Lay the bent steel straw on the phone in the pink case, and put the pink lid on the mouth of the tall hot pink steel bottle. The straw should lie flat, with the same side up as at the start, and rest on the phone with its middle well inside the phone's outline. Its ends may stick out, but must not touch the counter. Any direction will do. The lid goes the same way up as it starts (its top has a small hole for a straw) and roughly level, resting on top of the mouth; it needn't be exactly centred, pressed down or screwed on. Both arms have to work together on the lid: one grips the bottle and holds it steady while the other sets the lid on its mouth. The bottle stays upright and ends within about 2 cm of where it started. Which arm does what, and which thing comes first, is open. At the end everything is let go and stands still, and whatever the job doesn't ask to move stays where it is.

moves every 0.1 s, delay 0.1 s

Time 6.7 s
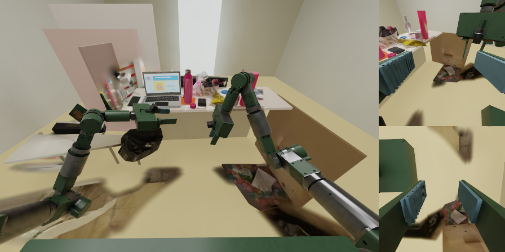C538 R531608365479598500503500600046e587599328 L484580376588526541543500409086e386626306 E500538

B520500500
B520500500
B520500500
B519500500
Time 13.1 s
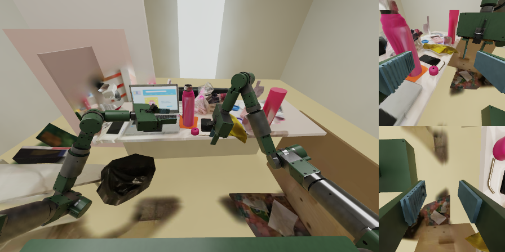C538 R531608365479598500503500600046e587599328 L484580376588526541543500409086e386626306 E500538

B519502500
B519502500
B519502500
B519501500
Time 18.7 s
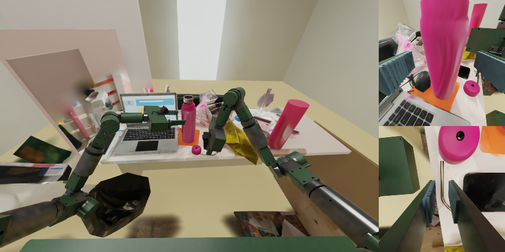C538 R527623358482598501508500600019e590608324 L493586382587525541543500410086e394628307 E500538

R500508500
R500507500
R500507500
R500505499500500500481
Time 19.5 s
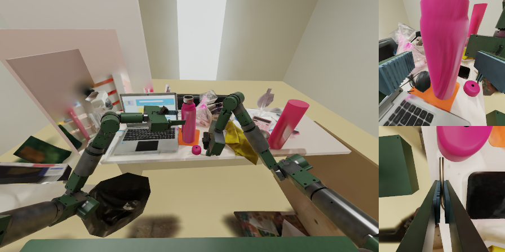C538 R527627358482598501508500600005e592610323 L493586382587525541543500410086e394628307 E500538

R500493500
R500486500
R502484510500506500495
R503484520500513500495
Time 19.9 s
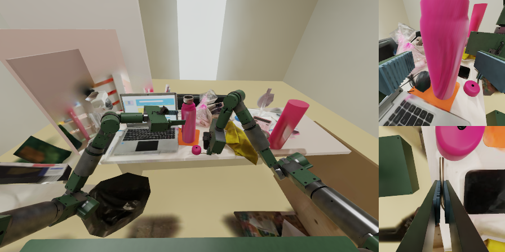C538 R528623360483599501513501599005e591607324 L493586382587525541543500410086e394628307 E500538

R504484523500515500495
R504484523500514500495
R504484523500514500495
R503484523500515500495
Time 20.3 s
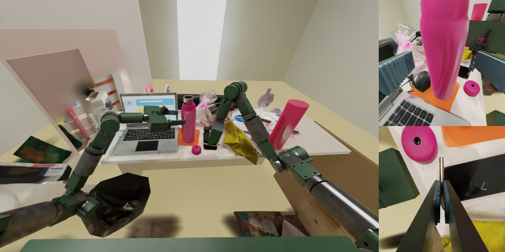C538 R530617370484599505535501594005e589601327 L493586382587525541543500410086e394628307 E500538

R501490513500508500495
R500497502
hold
hold
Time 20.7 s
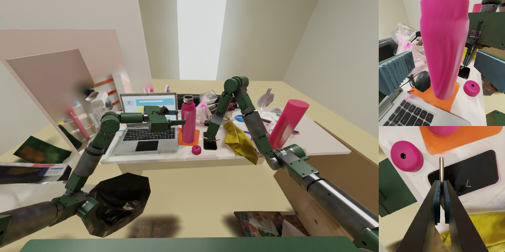C538 R530614373484599506542501591005e586599328 L493586382587525541543500410086e394628307 E500538

hold
R501504505500504500496
R501509511500507500495
R501511513500507500495
R502511512500507500495
R502511512500508500495
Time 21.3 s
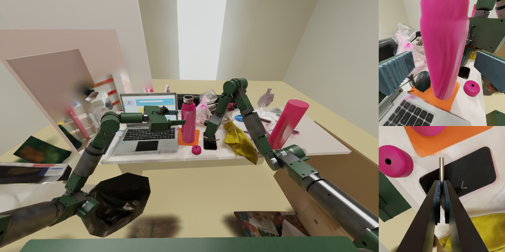C538 R531618378485599508551501586005e586600327 L493586382587525541543500410086e394628307 E500538

R501511512500508500495
R501508506500504500495
R500506501e494508495
R500506500e494509495
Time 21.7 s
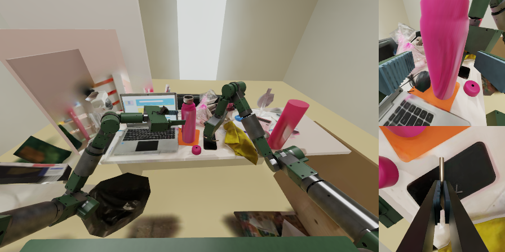C538 R531622382486599510557500582005e585602326 L493586382587525541543500410086e394628307 E500538

R499507499
R500504500500500501519
R500501500500500501519
R500500500500500500509
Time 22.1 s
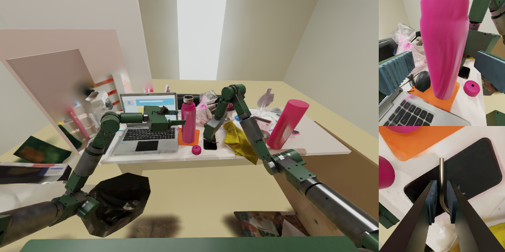C538 R531624381485599509557501582023e584604325 L493586382587525541543500410086e394628307 E500538

hold
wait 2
R500492500
R500484500
R496486496504498506507
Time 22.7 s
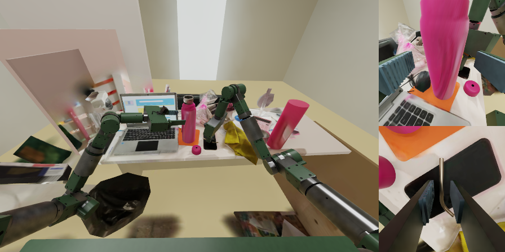C538 R531622381485599509557501582023e584605325 L493586382587525541543500410086e394628307 E500538

R492489492507496513507
R491492491507496514508
R491492491507496514506e503526484
R491493490507495514509e502526482
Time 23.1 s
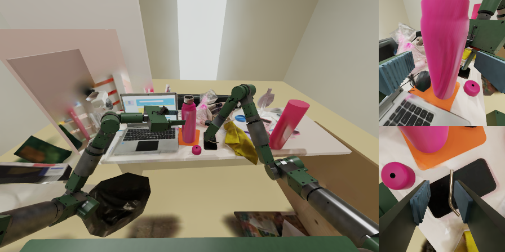C538 R527616378465592518551502586036e587611321 L493586382587525541543500410086e394628307 E500538

R491493490507496515507
R491492490507496515508
R491491490507495514507
R491492489507495514509
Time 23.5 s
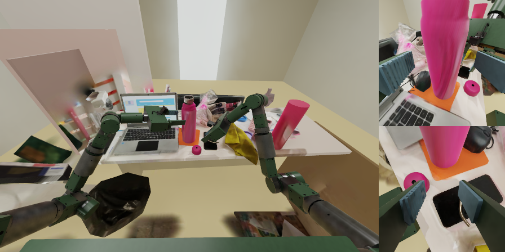C538 R522612373444579524544503590049e588622313 L493586382587525541543500410086e394628307 E500538

R491492490507496514507
R492492490507496514508
R491492490507496515507
R491492490507496515509
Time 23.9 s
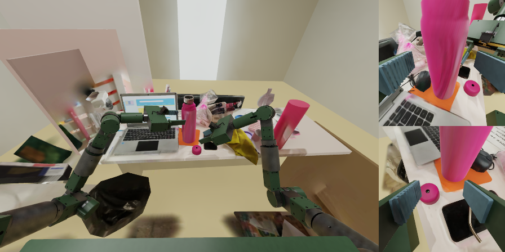C538 R519608369426562528537502593062e588631304 L493586382587525541543500410086e394628307 E500538

R491492489507496514507
R495497493503498507500
hold
hold
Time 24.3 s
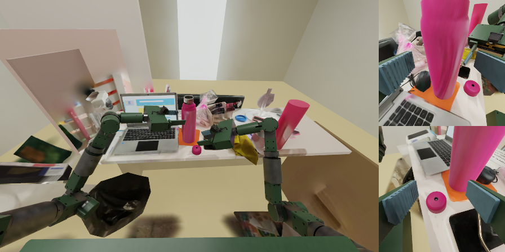C538 R517607366419550529534501594069e588637297 L493586382587525541543500410086e394628307 E500538

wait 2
R498505499 L507501504
R496511497 L515504507
R497508497 L510502504
R498507498500499500500 L508501503
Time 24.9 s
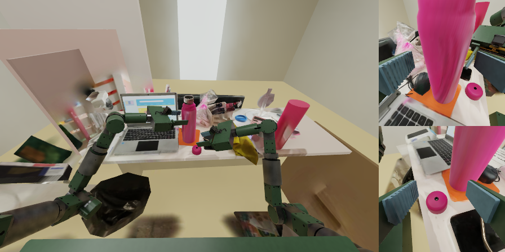C538 R516609366419550529534501594069e587638295 L497588384587526541542500409086e397628307 E500538

R497508498 L511503505
R497508498 L511502505500499499500
R498504498 L506500502
R499503499 L504501501
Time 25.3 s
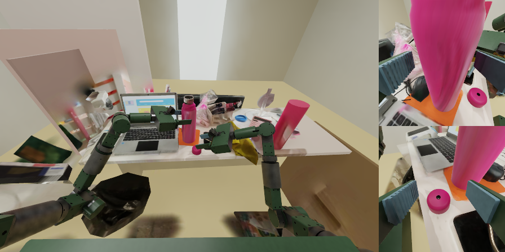C538 R515612365418550529533501594069e587640293 L501588386587525542543500410086e400628308 E500538

R499504499 L505501503
R499504499 L506501503
R498504499 L505501502
R498503499 L504500501
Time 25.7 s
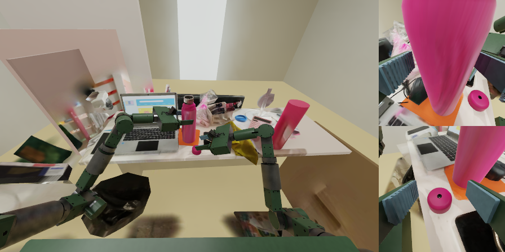C538 R514614365418550529533501594069e587640292 L503589387587525542543500410086e402628308 E500538

R499503499 L504500501
R499503499 L504501502
R499502499 L503500502
L501500501500500500460
